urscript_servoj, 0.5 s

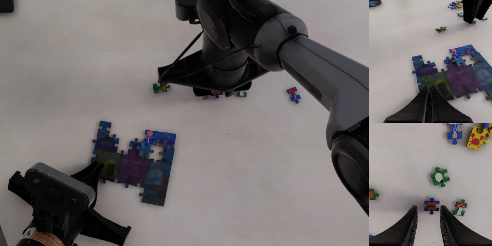R joints 31 121 -79 0 53 22, 334 -101 22, 0 0 -100, 15 -99 0, 26. L joints -73 120 -17 -45 -70 -5, 214 64 12, 78 -38 -50, -44 -90 -1, 1. Camera 19 -10 831, 31 -6 -95, -1 -100 6
servoj([0.5327, 2.1054, -1.3778, -0.0012, 0.9276, 0.3754]) # right
rq_move(189) # right
servoj([-1.2742, 2.0903, -0.3005, -0.7810, -1.2142, -0.0923]) # left
rq_move(251) # left

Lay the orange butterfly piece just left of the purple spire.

servoj([0.5257, 2.1259, -1.3647, -0.0051, 0.8942, 0.3711]) # right
rq_move(187) # right
servoj([-1.2716, 2.0889, -0.2962, -0.7740, -1.2055, -0.0921]) # left
rq_move(252) # left
